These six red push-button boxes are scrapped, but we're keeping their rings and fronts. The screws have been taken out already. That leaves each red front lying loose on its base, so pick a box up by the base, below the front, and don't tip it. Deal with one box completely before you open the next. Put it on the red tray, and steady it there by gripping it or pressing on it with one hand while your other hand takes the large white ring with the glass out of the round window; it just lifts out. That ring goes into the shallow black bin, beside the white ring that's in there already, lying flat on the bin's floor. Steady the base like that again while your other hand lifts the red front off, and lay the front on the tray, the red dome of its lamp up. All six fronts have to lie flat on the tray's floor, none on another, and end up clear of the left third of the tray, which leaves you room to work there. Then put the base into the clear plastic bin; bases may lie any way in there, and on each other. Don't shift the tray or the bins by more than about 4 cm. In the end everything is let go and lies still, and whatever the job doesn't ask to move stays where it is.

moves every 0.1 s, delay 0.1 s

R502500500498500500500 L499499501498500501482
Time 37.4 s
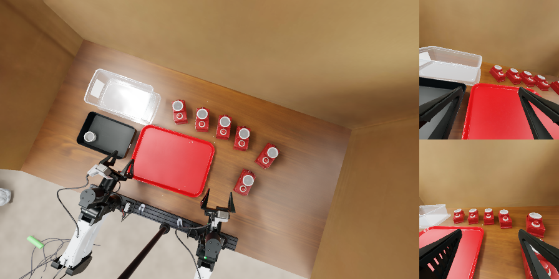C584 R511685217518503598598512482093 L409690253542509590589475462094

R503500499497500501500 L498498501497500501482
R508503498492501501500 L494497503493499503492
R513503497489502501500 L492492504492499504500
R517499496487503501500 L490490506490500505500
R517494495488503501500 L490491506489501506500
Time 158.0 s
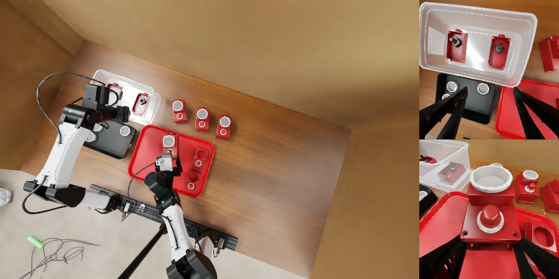C584 R452708254500561580600498501067 L403689301495595532599510486077

R458475505509505504490 L509486476500492499500
R458475505509505504490 L509487476501492499500
R459479505508505504490 L511488476500493498500
R459482505508504505490 L512488474499493497500
R459484505508504505490 L513488475499493496500
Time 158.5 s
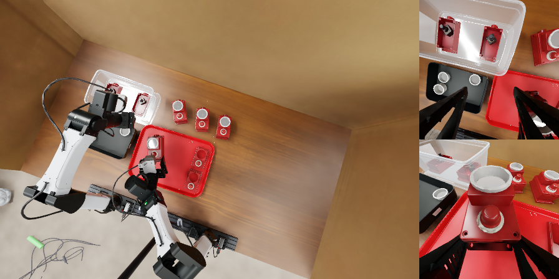C584 R434709252498560580600498505067 L409687293496596527599507491077

R466494507507504505490 L514488474499493495500
R473504509507505504490 L514489473499493495500
R481507511507505504490 L512490474499493496500
R491506508506505503490 L514494472499492496500
R498502505505505502490 L516499469498492496500
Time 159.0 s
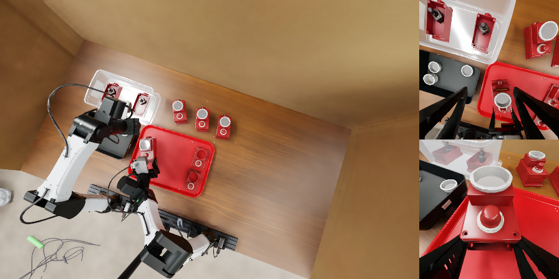C584 R423720251496561579600498506067 L416686285498597523600503496077

R500497505505505502490 L516506468496493496500
R501500504505505501490 L514511470494494497500
R502501503505505501490 L510520476492495498500
R503501503505504501490 L507523482491496499500
R503499502505504500490 L505523487492497500500
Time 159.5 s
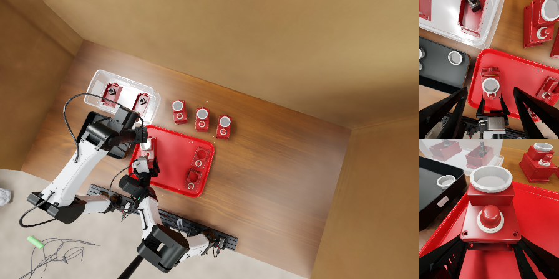C584 R422724252496560580600499506067 L423692275499599514600501500077

R503499502504504500490 L504524490492497500500
R502498503504504500490 L502525489492498500500
R502498503505504500490 L501522490493498500500
R502496503505504501490 L500515492495499500500
R503496502504504500490 L500512493496499501500
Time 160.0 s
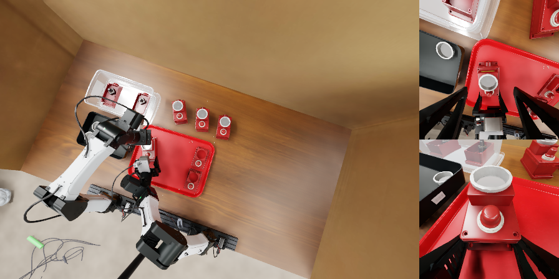C584 R422727252496560580600500506067 L424700273500600505600500502077

R503497501504504500490 L499512493496499501500
R503498502504504499490 L499513492496499501500
R504499501503504499490 L499513492496499501500
R504501501503504499490 L499511493496499501500
R504504501503504499490 L499510493497499501500
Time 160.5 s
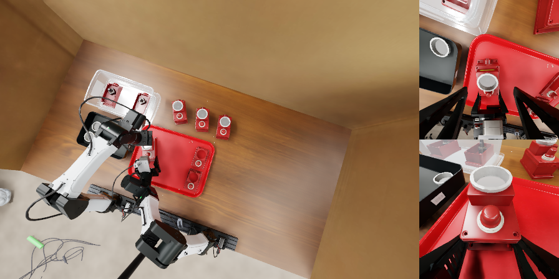C584 R422728252496558581600500505067 L424703271500600502600500502077

R504504500502503499490 L499509494497499501500
R504503499501503499490 L498507494
R504502499501503499490 L499505495
R504502499501503499490 L498505495
R504502499501503499490 L498505495
R504502499501503499490 L498505495
R504502499501503499490 L498505496
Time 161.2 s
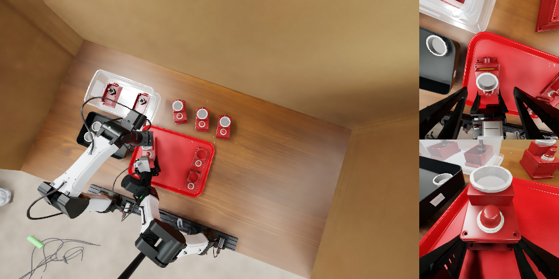C584 R422728253496557582600501504067 L425704271500600500600500502077

R504502499501502498490 L498504496
R504502499 L499503497
R504501499 L499503497
R504501499 L499503497
R504501499 L499503497
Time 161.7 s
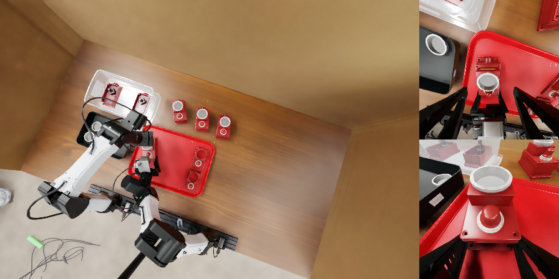C584 R422728252497557582600501503067 L424704270500600500600500502077

R503501499 L499503497
R503501499 L499503497
R503501499 L499502498
R503501499
R503501499
R503501499
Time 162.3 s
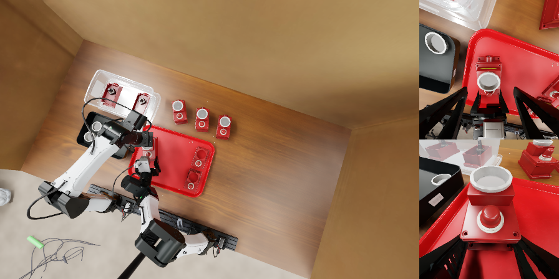C584 R422728252497556582600501503067 L424705270499600499600501502077

R503501500
R502501500
R502501500
R502501500
R502501500
R502501500
R502501500
R502501500
R501501500 L500503498
L500507496501499500500
L499512494
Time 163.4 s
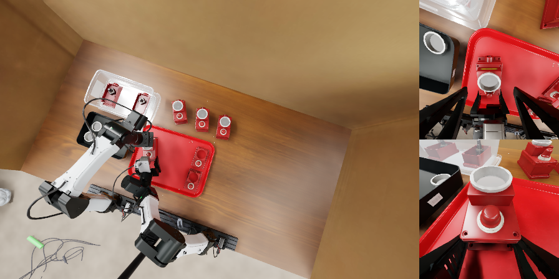C584 R422728252498556583600500502067 L424706269499600499600501503077

L499511495
L498508496
L499505497
L499503497
L499499498
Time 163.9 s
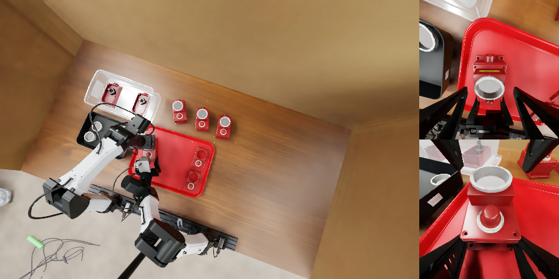C584 R422728252498556583600500502067 L424713267499600498600502503077

L500499499
L500499500
L500500500
L500498500
L500495500
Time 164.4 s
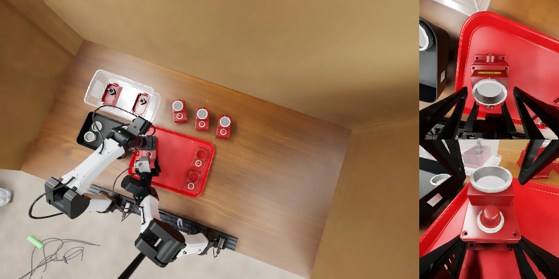C584 R422728252498556583600500502067 L424716266498600498600502503077

L500494501
L500493501
L500493502
L500493501
L500493502
L500493502
L500493502
L500493502
L500493502
L500493502
L500493501
L500495501
L500498501
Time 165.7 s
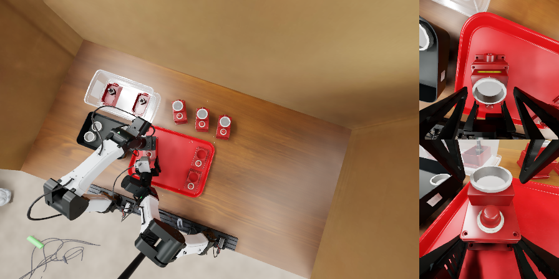C584 R422728252498556583600500502067 L424716266499600499600501503077

hold
hold
R499500500500500501490 L500499500500500500469
R499499500 L500499500499500500469
L500499500499500500484
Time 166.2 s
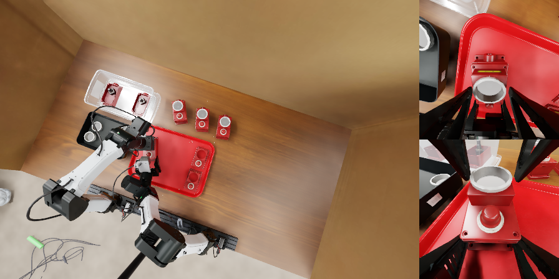C584 R422728252498556583600500502067 L424715266499600499600501503057

L500499500500500500495
R500500500 L501490504501500499495
R501500500 L503480507502500499495
L501466510502500499505
L498455514504500498500
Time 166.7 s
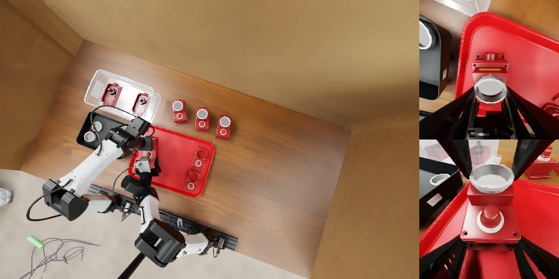C584 R422728252498556583600500502067 L424713266499600498600501503052

L484464510502501499500
L470476505501502499500
L460491504500505500500
L458500504501507499500
L460507501500509500500
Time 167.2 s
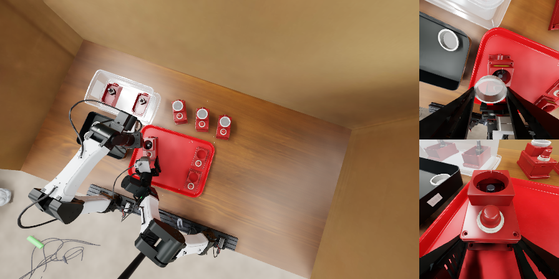C584 R422728252498556583600500502067 L415703268500600499600500505052

L460509501500509500500
L459510501500510500500
L463508500499510500500
L462509500499510501500
L461509501500511500500
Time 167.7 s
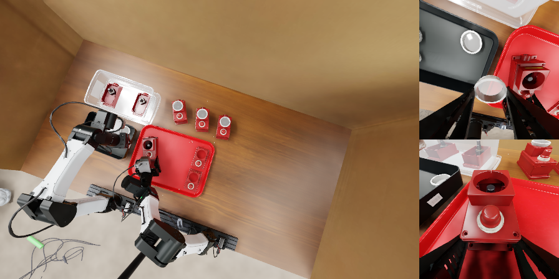C584 R422728252498556583600500502067 L398707269500600499600500500052

L465508500500510500500
L465511499499510500500
L464515499498510500500
L465516498497509500500
L464516498496510500500
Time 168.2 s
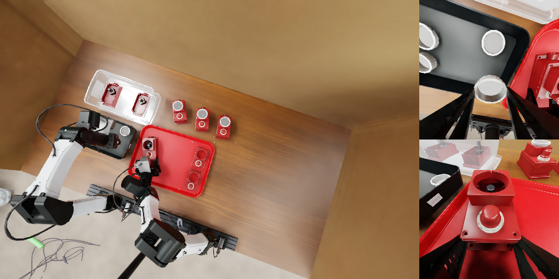C584 R422728252498556583600500502067 L383711269500600499600500494052

L462517498496510499500
L465518498496509499500
L466523496496510499500
L469525497496510499500
L471526495495509499500
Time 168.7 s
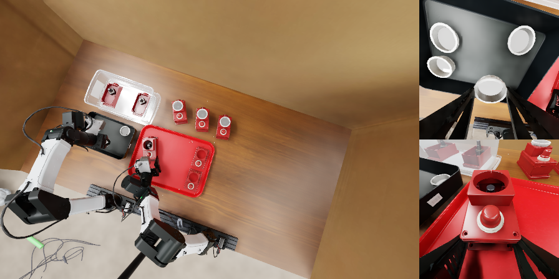C584 R422728252498556583600500502067 L368715270500600501599501488052

L478522495495508499500
L487523495496506499500
L492524496497504499500
L495524495496503499500
L496522494495502499500
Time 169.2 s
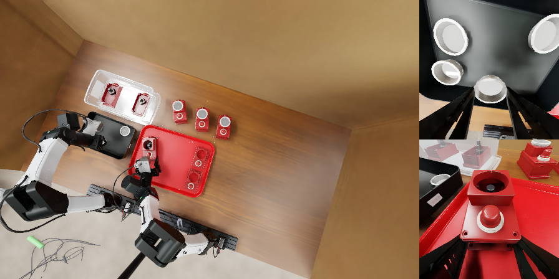C584 R422728252498556583600500502067 L362721270499600501598501483052

L496520495496501499500
L495519495496501499500
L496517495496501499500
L498516496497501499500
L500517497498502499500
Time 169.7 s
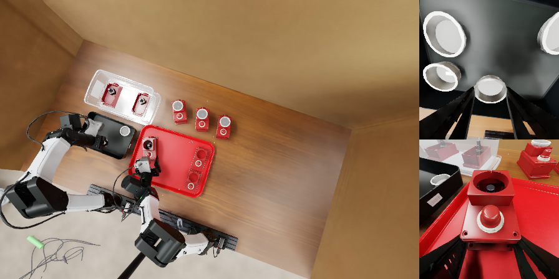C584 R422728252498556583600500502067 L361725270499600501598501482052

L500515496497502499500
L500513495496502499500
L500511496496502499500
L500511496496502499500
L500511496496502499500
L500510496496502499500
L500510496496502499500
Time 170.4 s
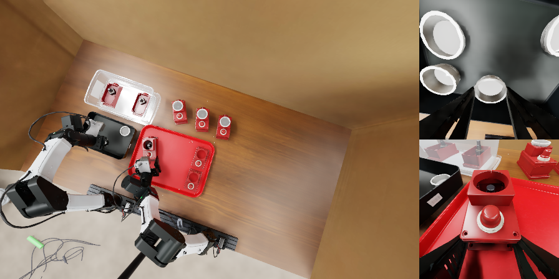C584 R422728252498556583600500502067 L361727270499600502598501482052

L500508496497501499500
L500506497
L500506497
L500505498
L500505498
L500505498
L499504498
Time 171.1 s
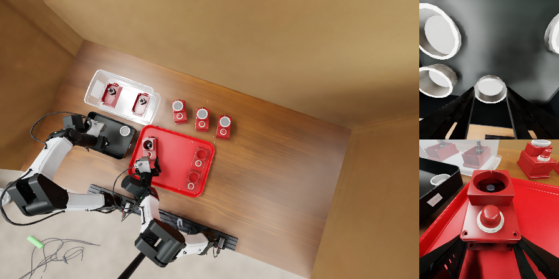C584 R422728252498556583600500502067 L361728270500600500598500482052

L499504498
L500504498
L500504498
L500504498
L499503498
L499503498
L500503499
L500503499
L499502499
L499502499
L499502499
L499502499
L499502499499501500514
R500499500 L499502499499501500510
L499502499499501500505
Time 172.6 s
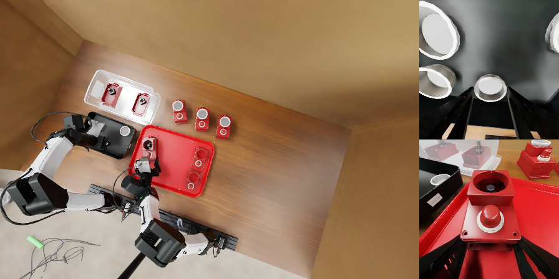C584 R422728252498556583600500502067 L361729269500600500598500481060

L499502499
L497488505502500501500
R500500500 L496474511506500502500
L495460511506500502500
L495446512507500502500
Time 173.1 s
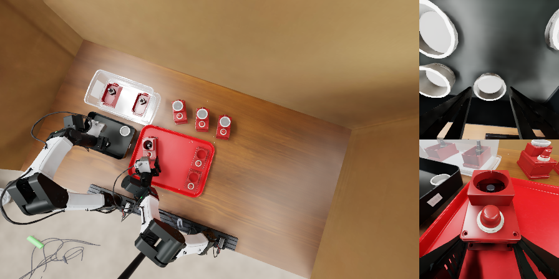C584 R422728252498556583600500502067 L361728269500600498598499480063

L495451513508500503500
L501452513509500503500
L509452508506500502500
L510453508506500502500
L521458511508497502500
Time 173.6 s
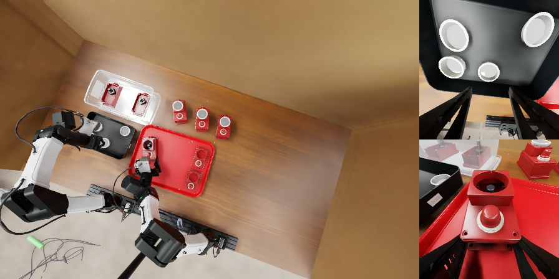C584 R422728252498556583600500502067 L362713269500600498598500479063

L530465508507495501500
L531472506506494501500
L532479503505492500520
L535486499504491500520
L533489497503491500510
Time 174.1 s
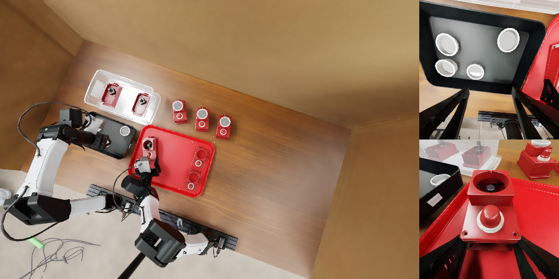C584 R422728252498556583600500502067 L374707270500600500598500479077

L535487499503490500500
L536485502504489499500
L533483504505490499500
L534486505504490499500
L537489505503490499500
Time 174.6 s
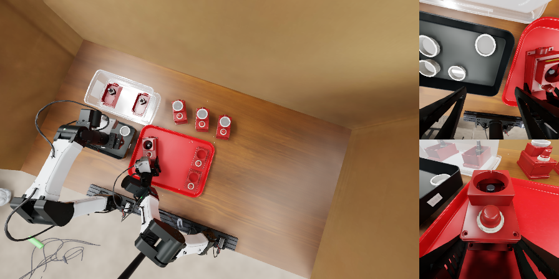C584 R422728252498556583600500502067 L389706270500600500599500485082

L534492504502490499500
L536494503501490500500
L539494503501489499500
L537492503502490499500
L538492503502489499500
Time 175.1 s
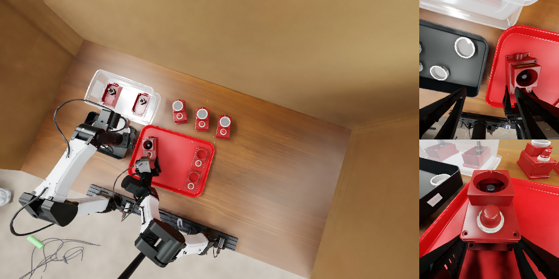C584 R422728252498556583600500502067 L405705269500600501599500490082

L540493503501489499500
L540494502501490499500
L535505497500491500500
L528513493500491500500
L524517492500492500500
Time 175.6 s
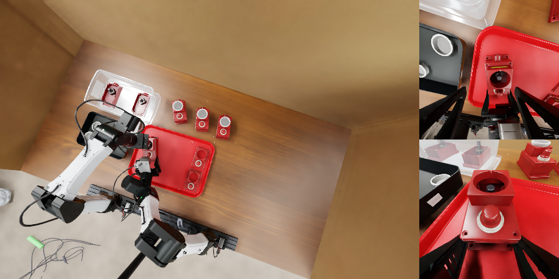C584 R422728252498556583600500502067 L420706268500600500600500496082

L514514492499493501500
L506515492498494501500
L502516494499495500500
L500517493499496500500
L500515492499497501500
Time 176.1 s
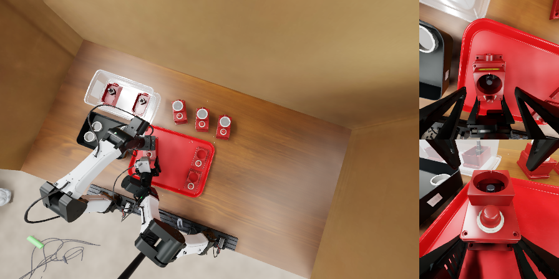C584 R422728252498556583600500502067 L424713266500600500600500501082

L501511494
L502509495
L501508496
L500508495
L500509495
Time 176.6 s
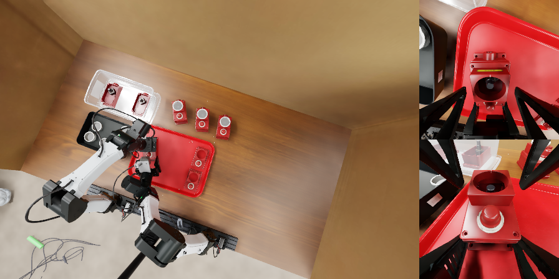C584 R422728252498556583600500502067 L424718265500600500600500502082

L500507496
L500504496
L501501498
L501500498
L502500499
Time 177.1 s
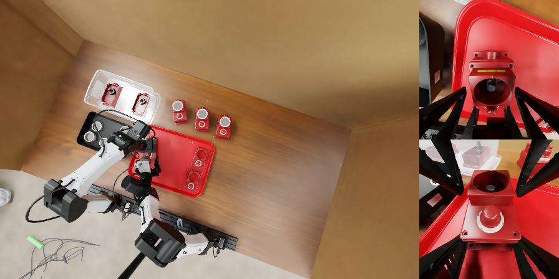C584 R422728252498556583600500502067 L423720264500600499600500502082

L502500499
L502500499
L502500499
L502500499
hold
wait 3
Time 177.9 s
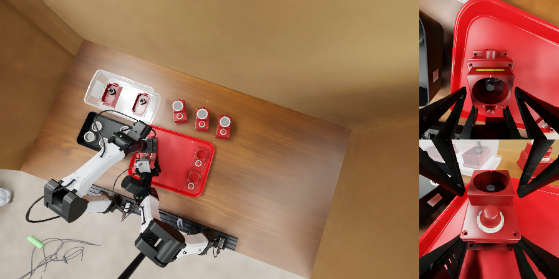C584 R422728252498556583600500502067 L424720264500600499600500503082

L499500500500500500465
L499500500500500500465
L499500500500500500483
L499500500500500500492
L501487504502500499492
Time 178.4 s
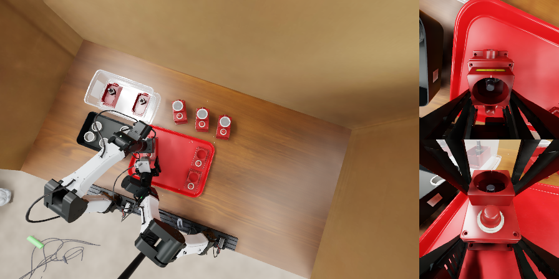C584 R422728252498556583600500502067 L424720264500600499600500504056

L503474508504500497492
L504466509505500497490
L505460510506501496490
L505458510506501496490
L504458510506500496490
L502465517505500497490
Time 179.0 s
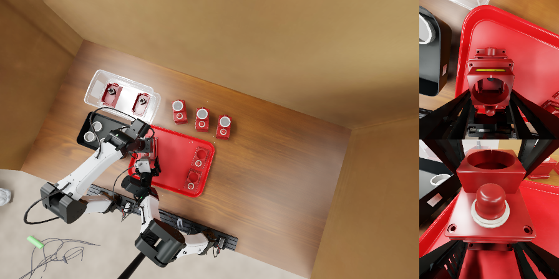C584 R422728252498556583600500502067 L424713264499600498600501504056

L498472521504500498490
L499478522503500498490
L497485521
R500500500500500500528 L499491514
R500500500500500500528 L499492510
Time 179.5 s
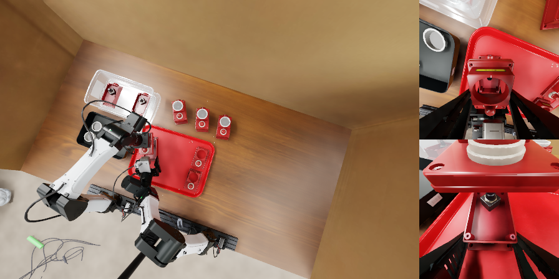C584 R422729252498556583600500502069 L424706269500600500600500505056

R499499500500500500523 L500492506
R495494503 L499492506
R494494503 L499492506
R494494503 L499492506
R494494503 L499492506
R494494503 L500492506
R494483501502500504500 L500494505
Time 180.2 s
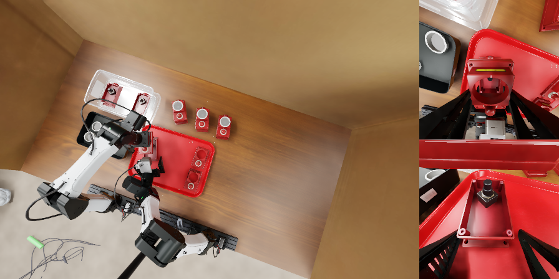C584 R424730251500557582600498502092 L424705270500600500600500505056

R493472500503500504500 L500497503
R494458494503500505500 L500498502
R493446491504500506500 L500498501
R490445493506500508500 L500498501
R493442493507501509500 L500498501
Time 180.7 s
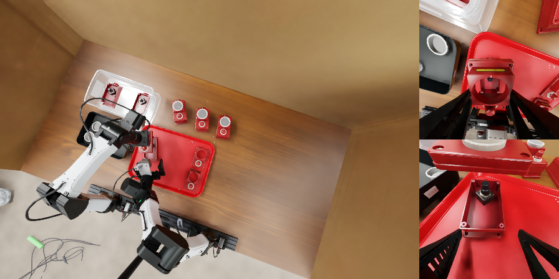C584 R425724248501560580600494503093 L424704271501600501600499504056

R501444490506502508500 L500498501
R502451492506503508500 L500498501
R511455496506502508500 L500498502
R523463498504501507500 L500498502
R534469501504501506500
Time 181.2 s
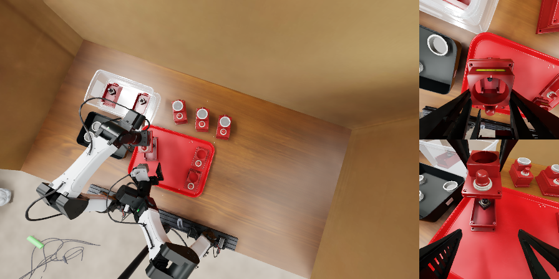C584 R428712243498559581600497505093 L424704271501600501600499504056

R538470507505501506500
R534474509505500506500
R532477512503500505500
R532478515502500504500
R529479516502500504500
